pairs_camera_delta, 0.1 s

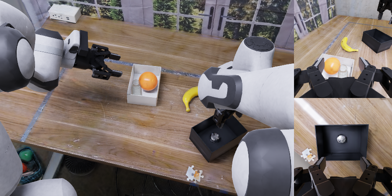R 265 67 985, 1 60 80, 85 -42 31, 70. L -103 -115 1083, 90 15 42, 14 80 -59, 70. Camera 1003, 0 -59 -80

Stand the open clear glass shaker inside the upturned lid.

done
